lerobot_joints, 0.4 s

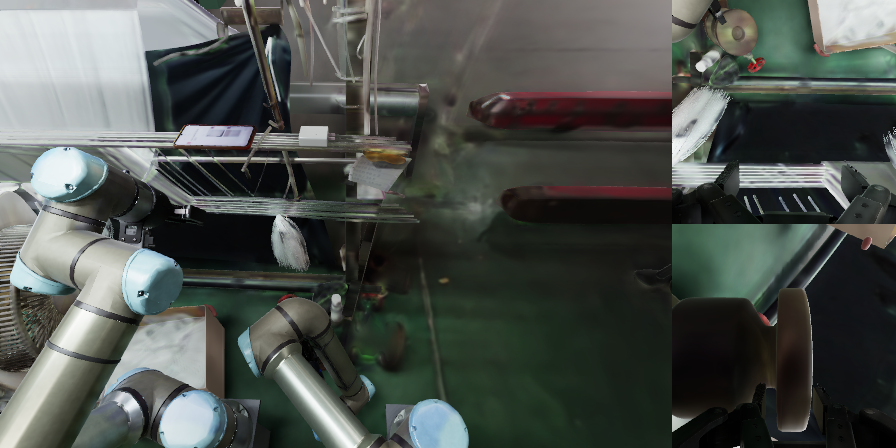R joints 135 6 118 -291 -112 67, 305 103 217, 90 38 -22, -1 52 85, 43. L joints 72 -128 112 -103 -81 -14, 367 315 799, 48 2 -88, 1 100 3, 88. Camera -83 -64 1341, 63 4 -77, 3 -100 -2
{"right_j1.pos": 135.3, "right_j2.pos": 5.8, "right_j3.pos": 117.9, "right_j4.pos": -290.5, "right_j5.pos": -112.4, "right_j6.pos": 66.8, "right_grip.pos": 50, "left_j1.pos": 72.1, "left_j2.pos": -127.6, "left_j3.pos": 112.2, "left_j4.pos": -102.5, "left_j5.pos": -81.2, "left_j6.pos": -13.9, "left_grip.pos": 100}

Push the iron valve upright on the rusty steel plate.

{"right_j1.pos": 135.2, "right_j2.pos": 5.5, "right_j3.pos": 117.4, "right_j4.pos": -290.0, "right_j5.pos": -112.3, "right_j6.pos": 66.8, "right_grip.pos": 50, "left_j1.pos": 72.1, "left_j2.pos": -127.6, "left_j3.pos": 112.2, "left_j4.pos": -102.5, "left_j5.pos": -81.2, "left_j6.pos": -13.9, "left_grip.pos": 100}
